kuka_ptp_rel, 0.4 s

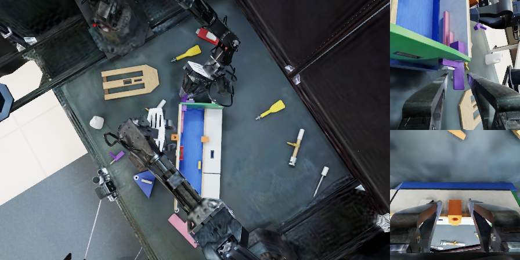R joints 11 46 -39 -15 98 -45, -41 27 79, 31 -22 -93, 56 83 -1, 39. L joints 41 27 20 -53 84 78, 68 124 78, -85 -22 -48, -53 33 78, 24. Camera -4 -55 863, 5 8 -100, 85 -52 0

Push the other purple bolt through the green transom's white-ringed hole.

R: PTP_REL {A1 0.41, A2 -0.49, A3 -4.06, A4 -0.10, A5 4.45, A6 -0.78}
R: GRIP(40.1)
L: PTP_REL {A1 2.02, A2 -1.26, A3 -2.39, A4 2.23, A5 3.23, A6 -1.21}
L: GRIP(24.3)
